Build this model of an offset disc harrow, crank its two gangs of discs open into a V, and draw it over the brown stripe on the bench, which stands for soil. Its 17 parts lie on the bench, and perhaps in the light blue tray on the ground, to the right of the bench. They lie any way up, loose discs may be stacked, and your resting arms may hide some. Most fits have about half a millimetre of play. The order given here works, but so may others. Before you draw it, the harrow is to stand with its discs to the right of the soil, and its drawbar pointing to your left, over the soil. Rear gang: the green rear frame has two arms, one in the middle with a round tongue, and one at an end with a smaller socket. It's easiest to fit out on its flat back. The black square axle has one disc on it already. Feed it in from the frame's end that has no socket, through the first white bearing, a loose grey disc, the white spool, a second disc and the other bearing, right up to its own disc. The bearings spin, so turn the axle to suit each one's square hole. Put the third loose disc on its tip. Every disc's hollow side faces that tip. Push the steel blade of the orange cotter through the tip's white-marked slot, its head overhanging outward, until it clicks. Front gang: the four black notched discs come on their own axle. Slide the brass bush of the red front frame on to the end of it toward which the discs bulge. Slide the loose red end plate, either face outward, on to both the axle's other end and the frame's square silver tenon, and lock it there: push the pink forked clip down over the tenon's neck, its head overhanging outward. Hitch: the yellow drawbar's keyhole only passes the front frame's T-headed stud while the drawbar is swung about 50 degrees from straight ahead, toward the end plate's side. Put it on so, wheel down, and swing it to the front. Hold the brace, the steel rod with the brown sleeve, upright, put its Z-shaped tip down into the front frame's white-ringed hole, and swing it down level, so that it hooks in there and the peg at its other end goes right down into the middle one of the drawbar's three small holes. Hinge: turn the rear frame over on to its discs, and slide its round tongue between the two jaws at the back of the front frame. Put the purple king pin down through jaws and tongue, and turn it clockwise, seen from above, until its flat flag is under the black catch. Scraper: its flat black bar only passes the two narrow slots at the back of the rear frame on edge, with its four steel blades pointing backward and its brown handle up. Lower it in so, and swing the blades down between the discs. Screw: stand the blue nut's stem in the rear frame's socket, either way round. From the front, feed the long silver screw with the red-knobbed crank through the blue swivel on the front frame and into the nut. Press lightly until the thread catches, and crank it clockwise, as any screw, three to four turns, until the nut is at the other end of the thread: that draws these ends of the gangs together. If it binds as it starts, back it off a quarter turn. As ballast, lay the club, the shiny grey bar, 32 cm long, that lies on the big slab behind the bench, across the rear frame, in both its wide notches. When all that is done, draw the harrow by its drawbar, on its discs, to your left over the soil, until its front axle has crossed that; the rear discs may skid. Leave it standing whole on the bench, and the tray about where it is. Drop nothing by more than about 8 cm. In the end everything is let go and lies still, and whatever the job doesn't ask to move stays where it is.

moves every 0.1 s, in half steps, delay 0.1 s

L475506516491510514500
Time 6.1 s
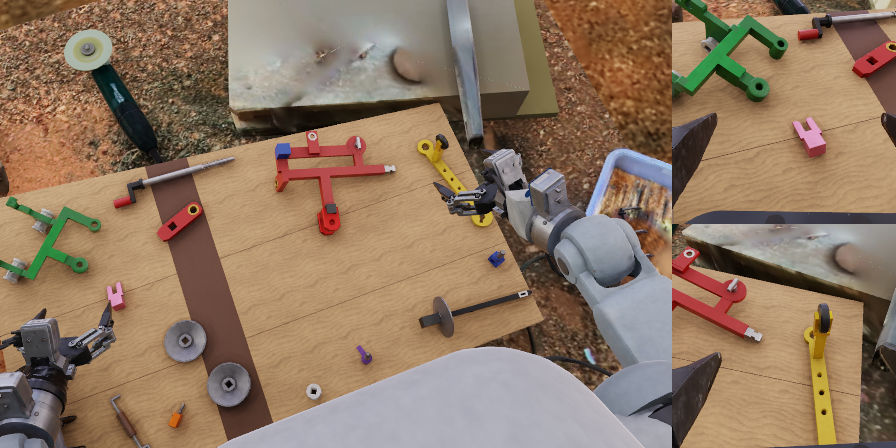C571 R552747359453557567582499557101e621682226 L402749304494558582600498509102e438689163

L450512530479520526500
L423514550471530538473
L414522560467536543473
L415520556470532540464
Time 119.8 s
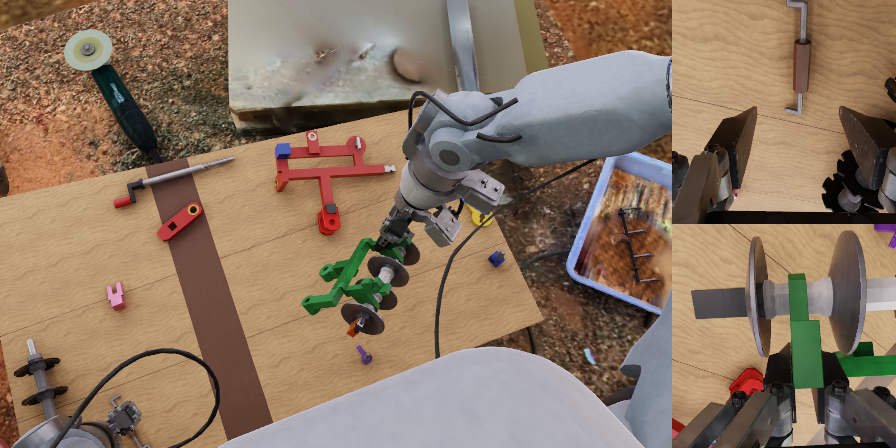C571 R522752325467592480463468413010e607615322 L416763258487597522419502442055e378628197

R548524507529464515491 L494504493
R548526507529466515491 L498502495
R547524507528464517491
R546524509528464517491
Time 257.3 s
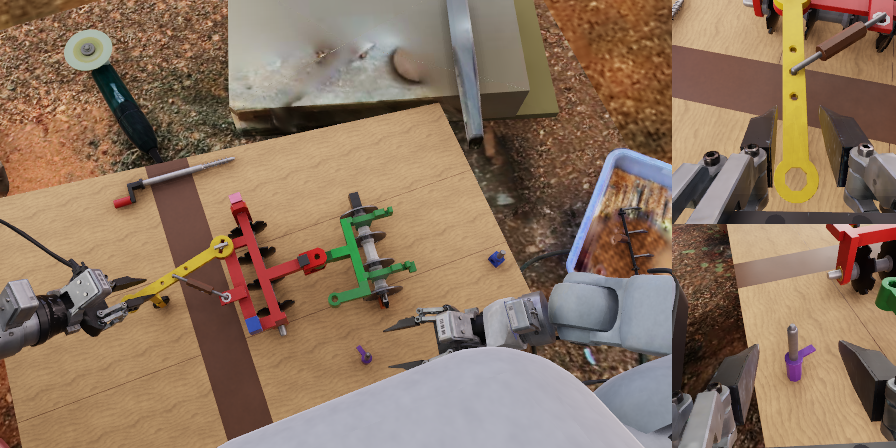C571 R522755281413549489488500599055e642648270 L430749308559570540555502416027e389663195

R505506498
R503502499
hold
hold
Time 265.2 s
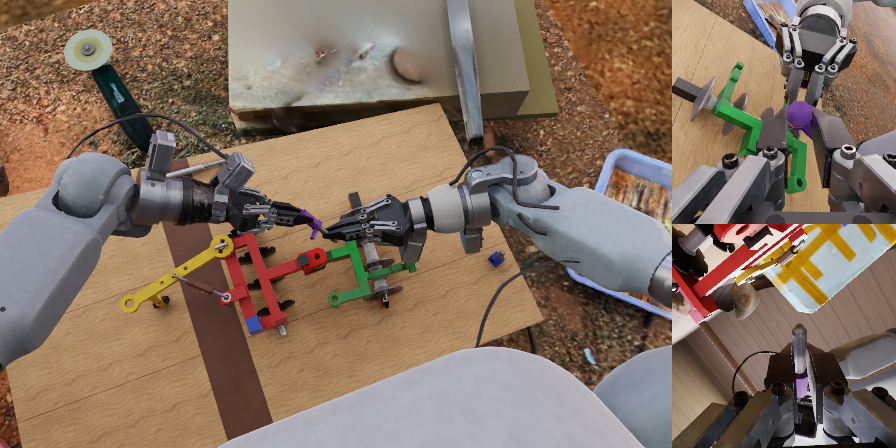C571 R496733326402509483511451414009e621677280 L495725329590544503532440426015e397663248

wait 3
R500498500500500500514
R500498500500500500510
R500498500500500500509
hold
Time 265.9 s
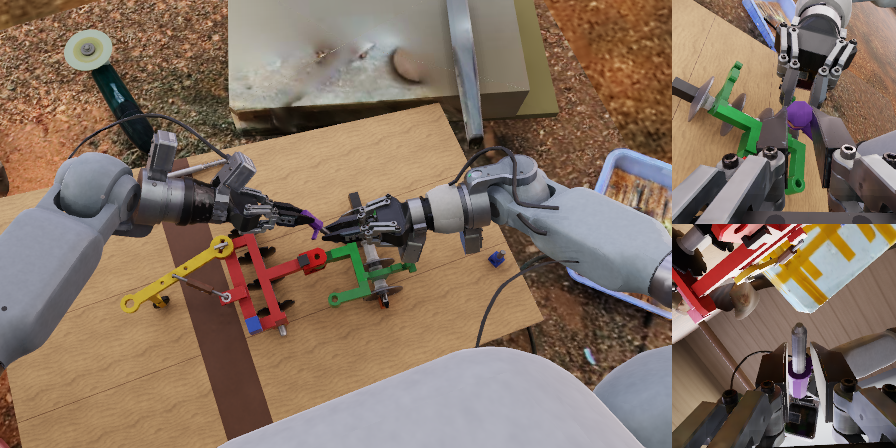C571 R496733326402508482511451414017e621677280 L496725329590544503532440427015e397663248

hold
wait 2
R524500505
R546496509
R562496510497504501500
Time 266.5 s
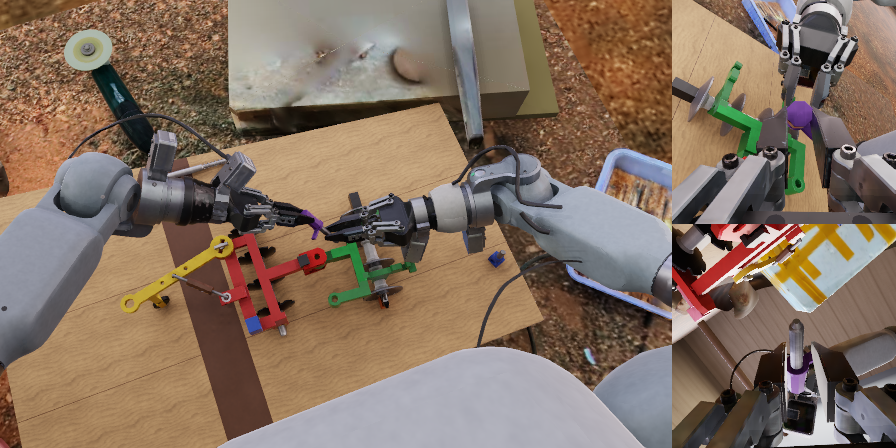C571 R499732326402508482511450414018e622676279 L496725329590544503532440427015e397663248

R562494510494508504500
R557492502482522515500 L500508496508498514490e482474496
R552484498469534527500 L501516492515498529490e473464488
R553498484456540531514 L510516480523498543490
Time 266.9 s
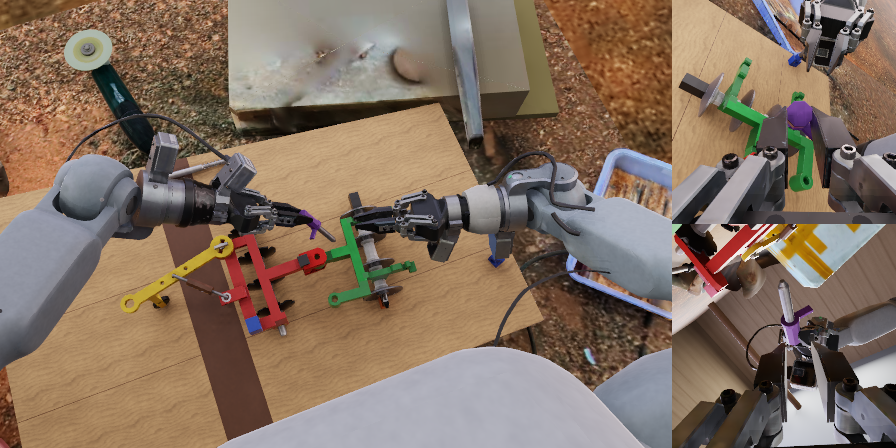C571 R512729329400495497505441420018e628673272 L494728330585553507540447425015e395661247

R552506485452544531514 L518518475526498550490
R553514484448544532522 L521514467524500550490
R551512483448542532515 L524510470526500546490e491474507
R549516484446540531519 L518512475521500540490e492454527
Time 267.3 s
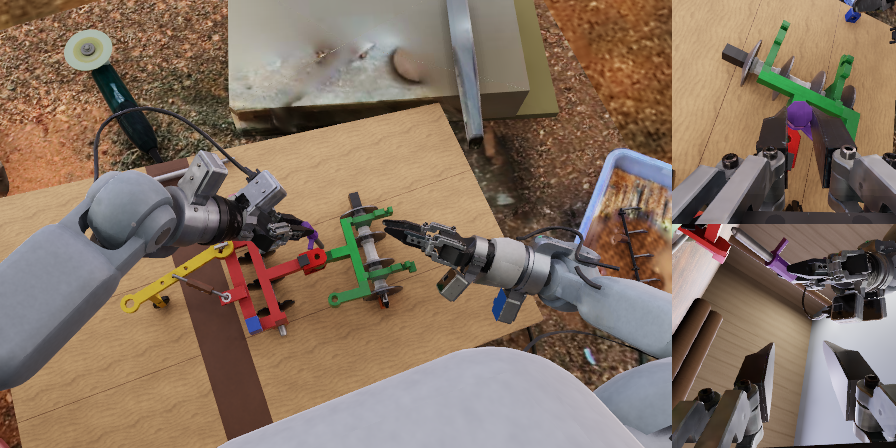C571 R522730328407480530499418442037e630675259 L495733327563575520556475421015e391656245

R549516484445540533513 L515512471517502534490
R549518484445538533511 L511510481514502526490
R549520484443536532505 L511508481511502523490e508450548
R548518486443536532500 L505504491506500513490e507454539
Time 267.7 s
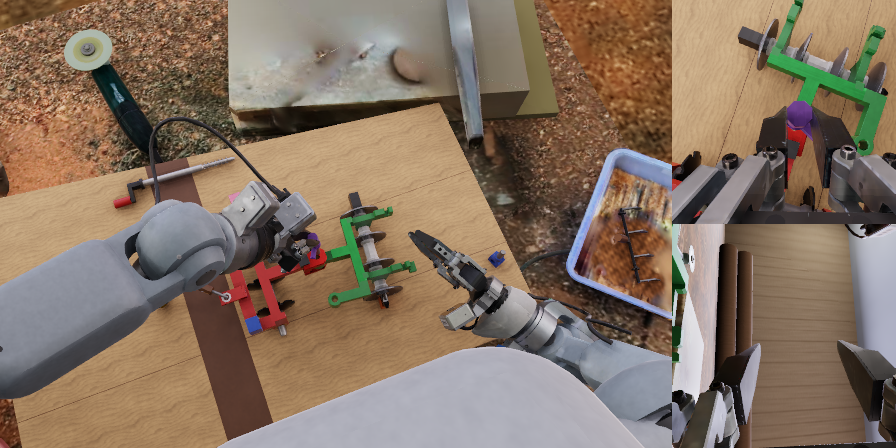C571 R535735326429481567511402483055e631674242 L496736324542585531561499421015e391648251

R546516485444534535500 L507498494
R546516485444534537500
R548516486444532537500 Le503468520
R546514485447532540500 Le504456525
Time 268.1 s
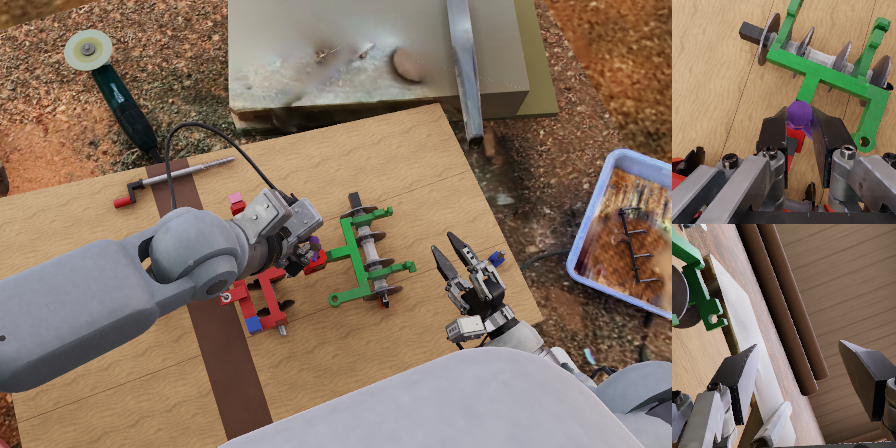C571 R545740324449496586532406514055e633670232 L497736323541585531561500421015e391643255

R547512488448532542500
R550514487449532545500
R550512487451530546500 Le507466522
R551514489453530546500 Le509456527
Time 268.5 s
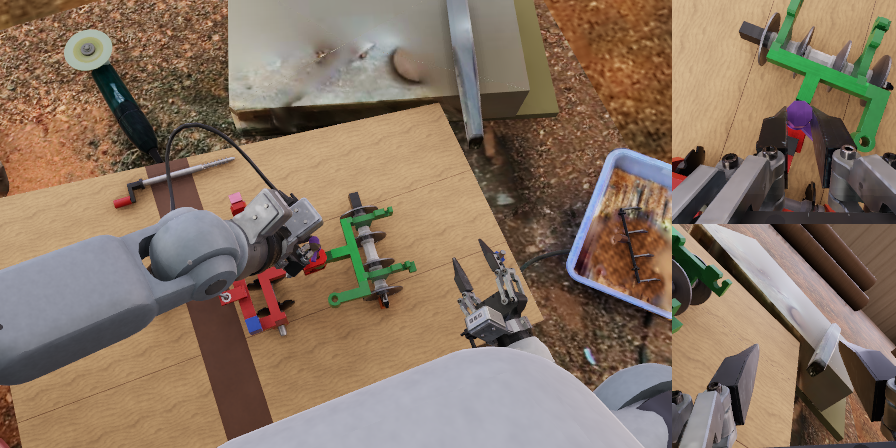C571 R557746321471522593568437537055e637661225 L498736323542585531561499421015e392637258

R553514490457532548500
R553518490461534547500e514460484
R553522490465534549500e513462488 Le509468521
R548532492474530541500 Le512458524
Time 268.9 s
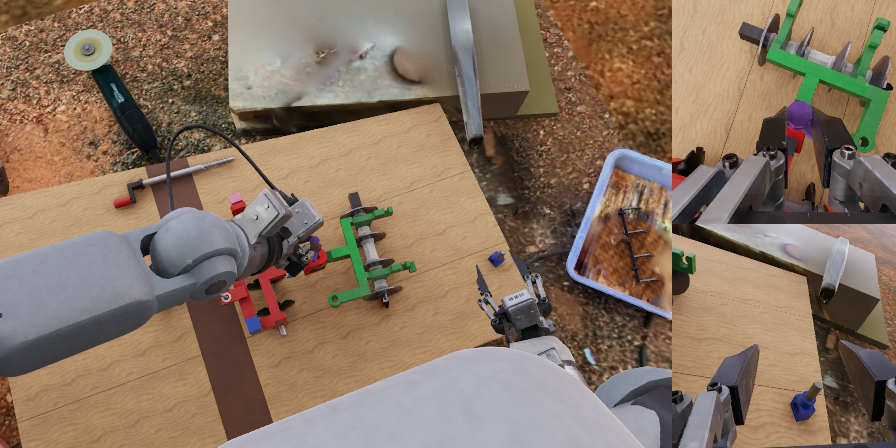C571 R568750318482543589593478529055e640654223 L498736323542585531561500421015e393632261

R541544494479524533500 L496500500
R532544495485518522500 L496502499
R524534498493512514500 Le510476514
R513520499497506507500 Le510476514
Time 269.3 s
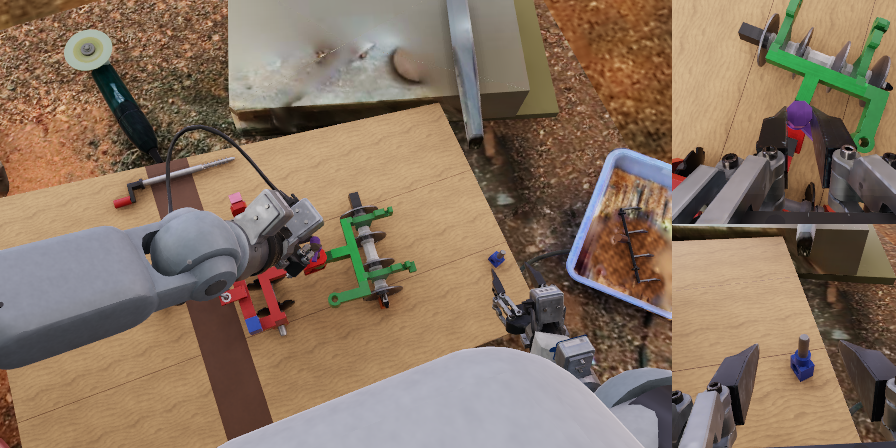C571 R574757317485549586598497519055e640652222 L497736323541585532560500420015e394627264

R507508498e493504489
hold
hold
hold
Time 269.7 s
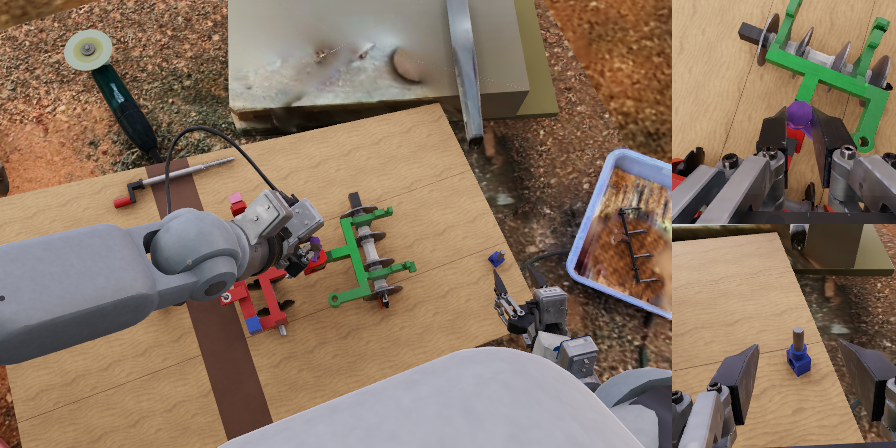C571 R575759317485549586599499517055e640653221 L497736323541586532560500420015e395625265

hold
L502506501
L500514500501500503490
L497516501
L498514499e511486515
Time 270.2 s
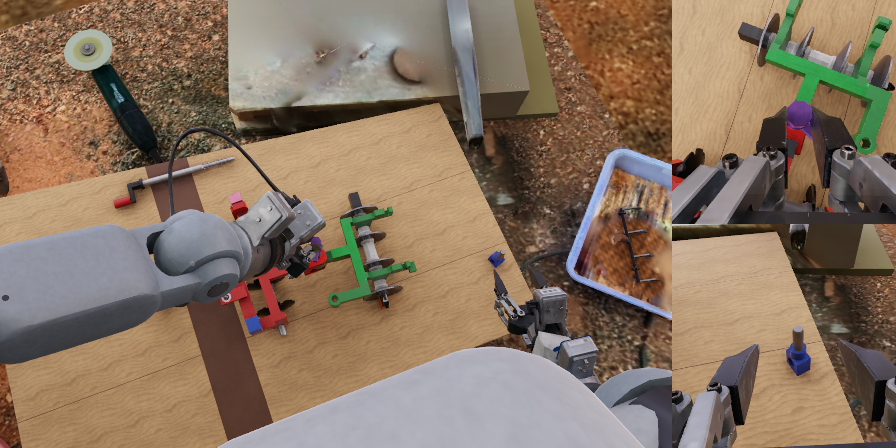C571 R575759317485549586599499517055e640653221 L498738323540586532560501420015e396625266

L499512502e513482516
L495512502
L493510502
L496508500
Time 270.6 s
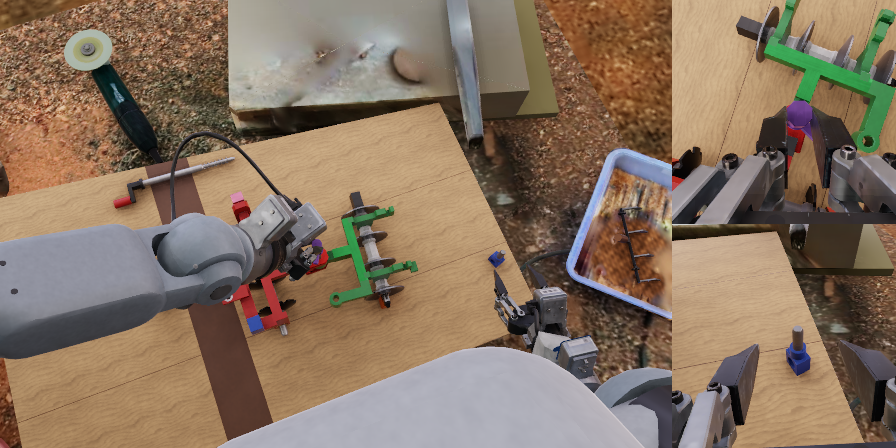C571 R575759317485549586599499517055e640653221 L498740323540586532560502420015e398623268

L498510499500516500490
L498512499500532500490e515474516
L496512500499536502490e519470522
L491512501499536502490
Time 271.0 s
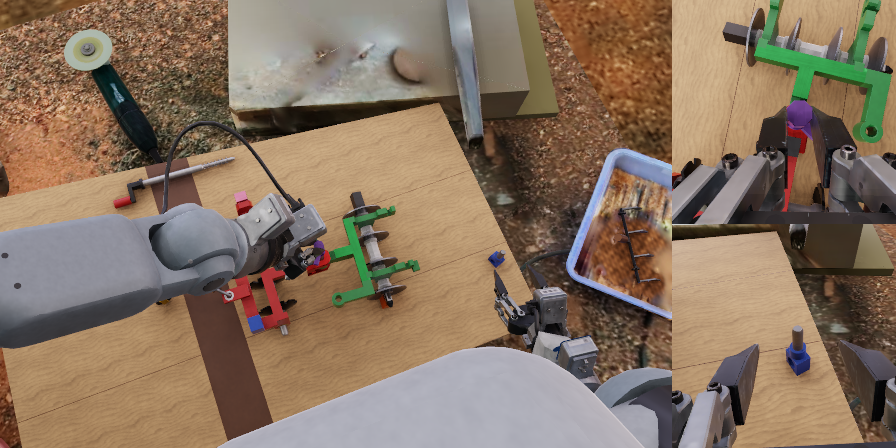C571 R575759317485549586599499517055e640653221 L498741322546585524544502410015e400620271

L493510502499538502490
L492510504499538502490
L492508505499504502490
L492506505499472502490e477528476
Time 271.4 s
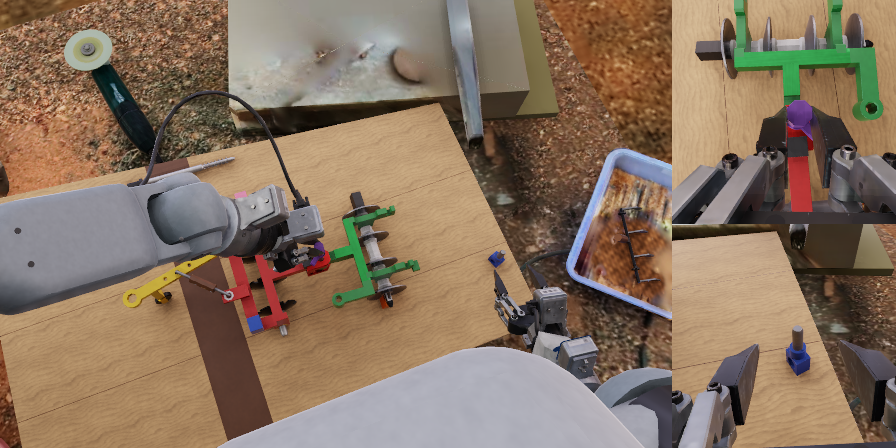C571 R575759317485549586599499517055e640653221 L498742322549586515527502404015e402618273

L496504499500462500490e467540468
L503500497501462498490
L505500498501464498490
L505500498501464498490
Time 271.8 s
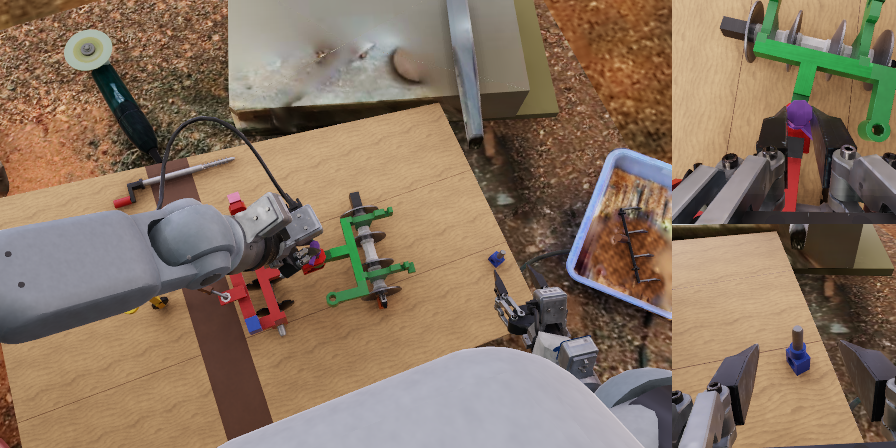C571 R575759317485549586599499517055e640653221 L497743323543586528552502415015e399624269

L503500497500478500490
L503498497
hold
hold
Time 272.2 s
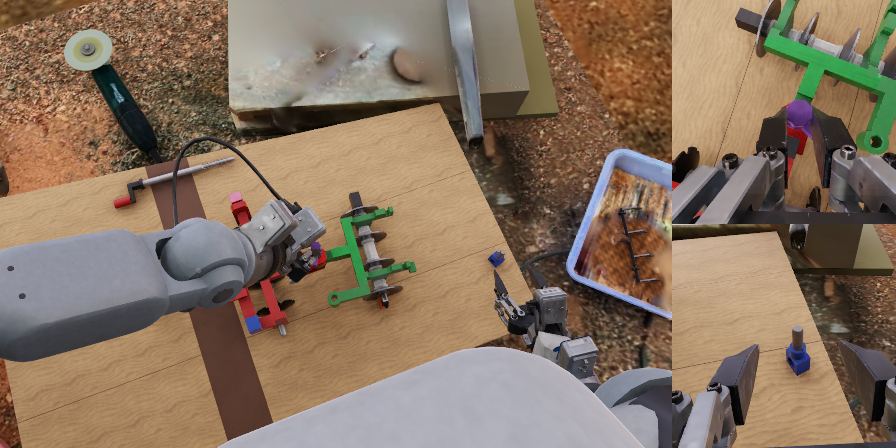C571 R575759317485549586599499517055e640653221 L497743323540586532560502420015e398627268

hold
L500508500
L500518500
L500522500
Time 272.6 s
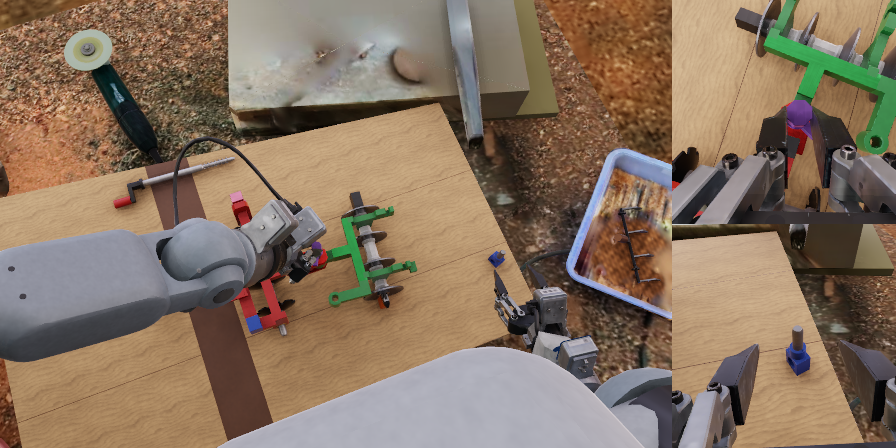C571 R575759317485549586599499517055e640653221 L497744323540586533560502420015e398628268

L498522499
L498516499
L498514499498508499490e510490512
L501516498500518500490e513484516
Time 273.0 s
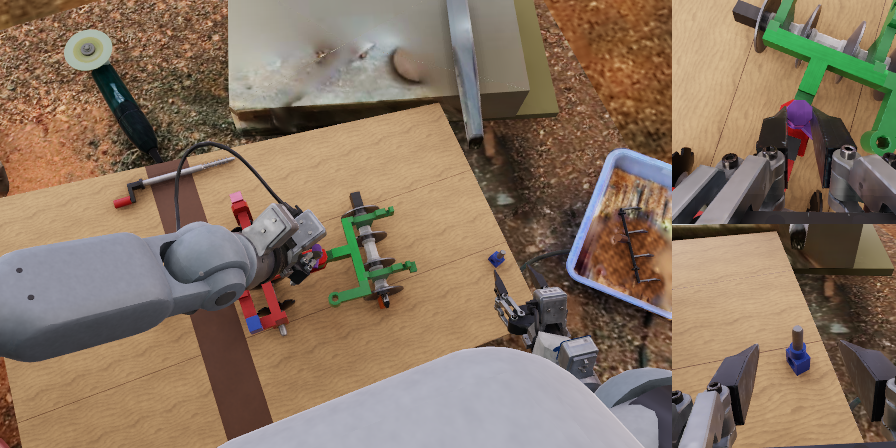C571 R575759317485549586599499517055e640653221 L498747323541586531559501419015e399629269

L496516500499520502490
L492520499499518502490
L488520498499510502490
L482518496
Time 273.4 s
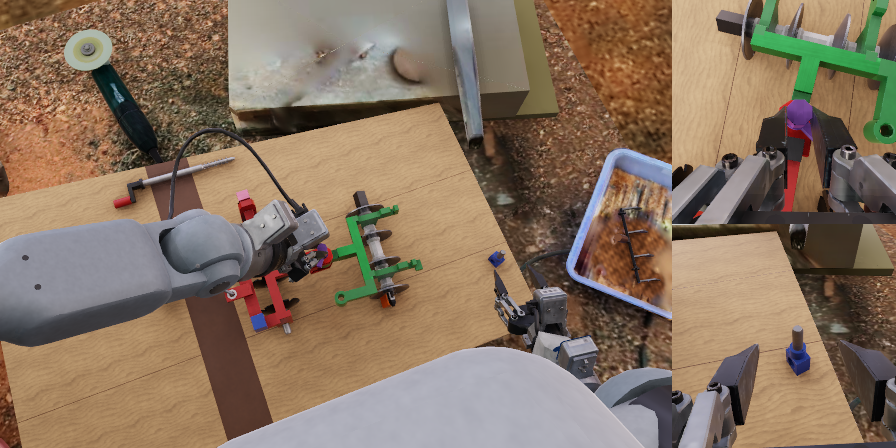C571 R575759317485549586599499517055e640653221 L500747323546584527548501412015e401627271

L481518495
L481518495
L481518495
L482518496
L481518495498500506490
L481518495498500506490
L481518495
L481518495
L481518495
L481518495
L481518495
L472518494498506506490
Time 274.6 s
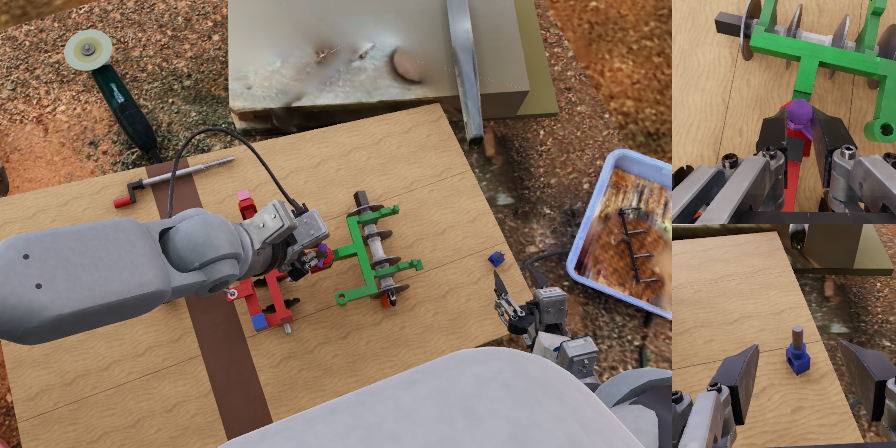C571 R575759317485549586599499517055e640653221 L500747323547584527548502412015e401626271

L467520492498514506490
L469520493498510506490
L472520496498510506490
L474518495498516506490
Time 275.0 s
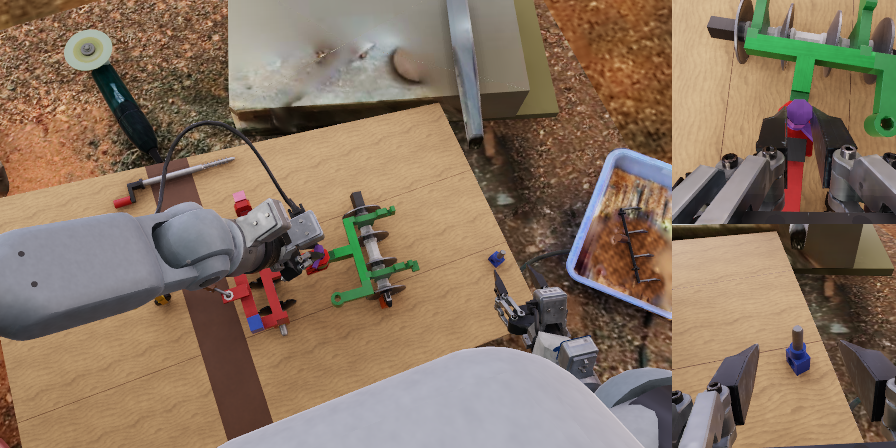C571 R575759317485549586599499517055e640653221 L498748322548584523541502409015e401625272

L476518495498518506490
L482516496499518504490
L501504503500502500490
L501502503499488502490
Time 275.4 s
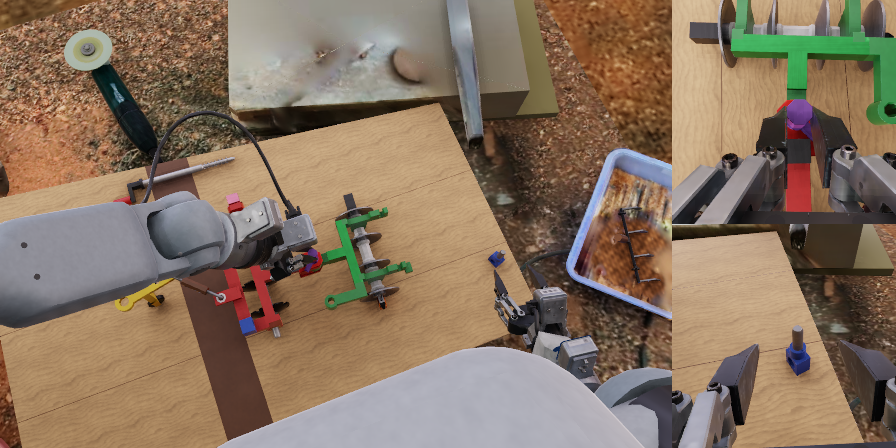C571 R575759317485549586599499517055e640653221 L496750322549585517532501405015e402624273

L502502501499482502490
L502502501500480500490e484526481
L504502501500480500490e485528482
L506500502500480500490
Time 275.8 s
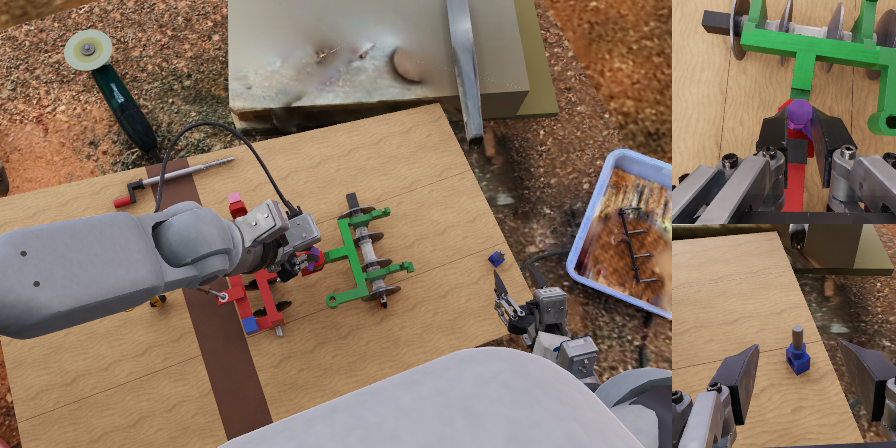C571 R575759317485549586599499517055e640653221 L497750322546586523543501410015e401626271

L504500501500490500490
hold
hold
hold
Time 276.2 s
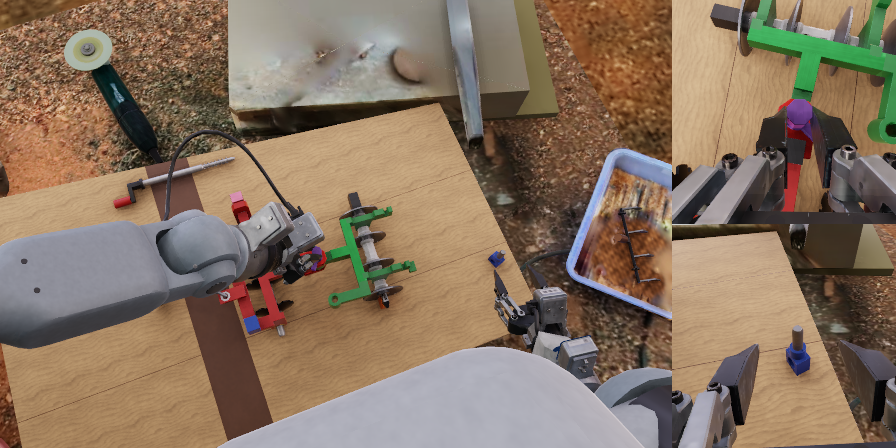C571 R575759317485549586599499517055e640653221 L497750322545586526548501413015e400628271

L500500500500516500490
L500500500502532501490
L497500503501538503490
L494502504499538502490
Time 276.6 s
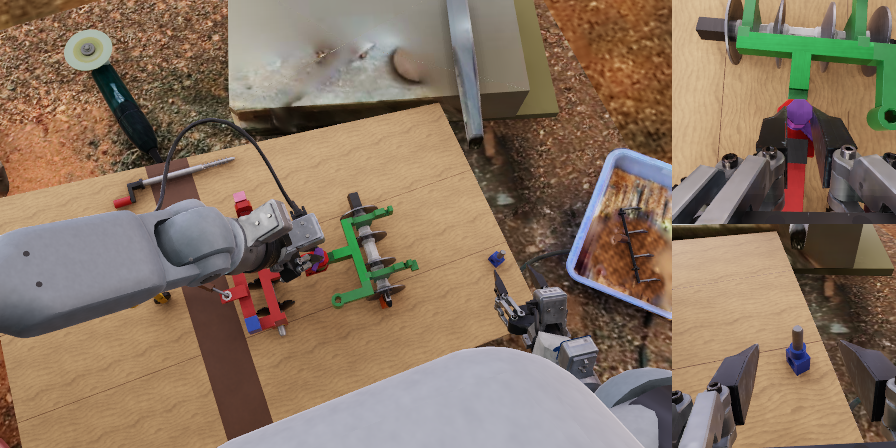C571 R575759317485549586599499517055e640653221 L498749321549585517531502405015e402625273

L494502504499538502490
L494502504501538503490e521494518
L494502504502538501490e521500518
L497500507500536500490
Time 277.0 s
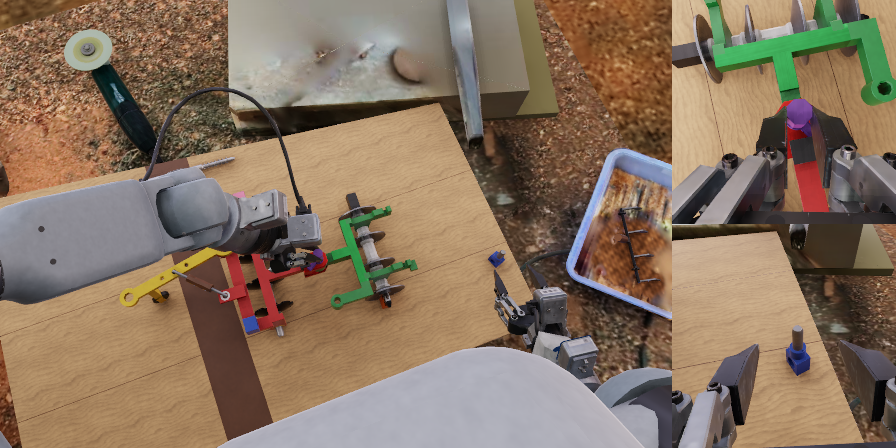C571 R575759317485549586599499517055e640653221 L498749321552585503503501400015e407623278

L497502507502538501490
L493502506502538501490
L493502506501536503490
L493502506501538503490e525520518
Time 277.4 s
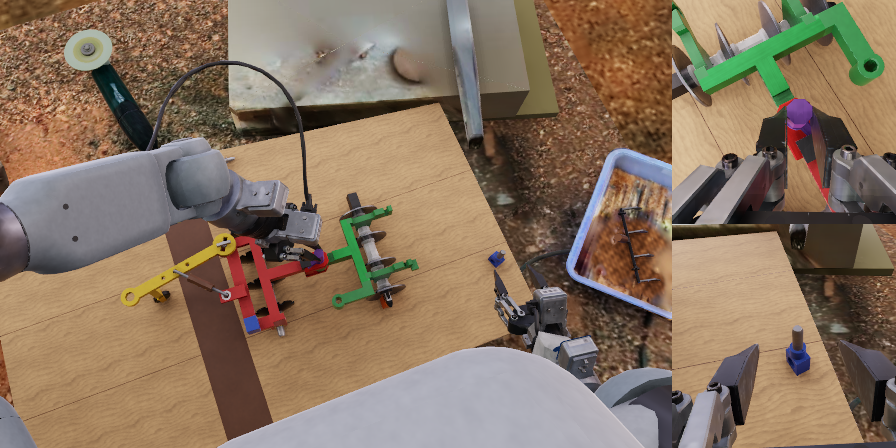C571 R575759317485549586599499517055e640653221 L498749320551585488475502403015e413623282

L495502507501538503490e522528515
L499500508500536500490
L505498508501520498490
L501500509
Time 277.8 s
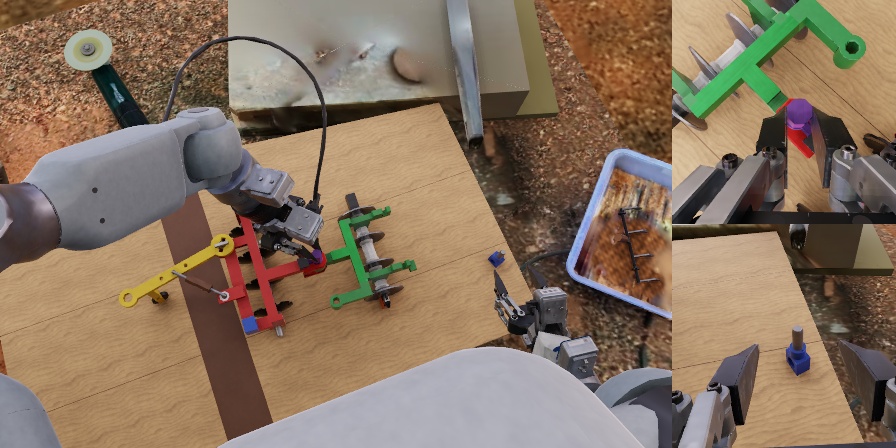C571 R575759317485549586599499517055e640653221 L497750320546586477453501412015e418626285

L498502506
L499500504
L499500504
L499500504
L499500504
L499500504
L499500504
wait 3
L499500502502500501514
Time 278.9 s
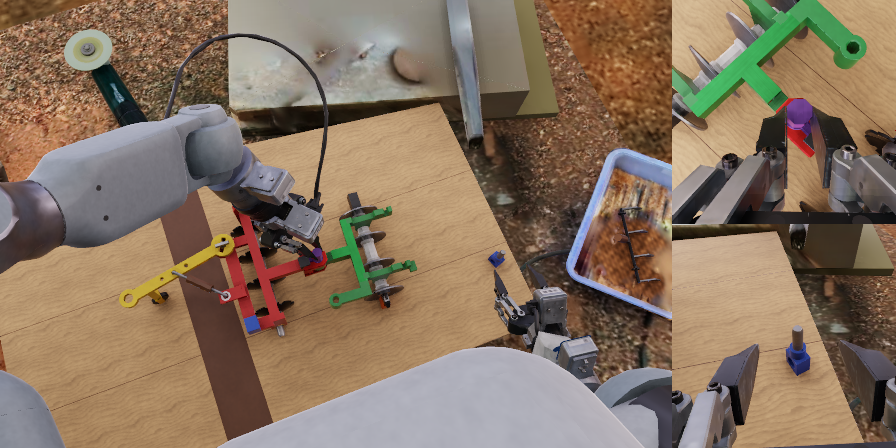C571 R575759317485549586599499517055e640653221 L497750320546585477453502412015e419627286

L499500502502500501511
L500498500500500500509
L500500496
L500500496
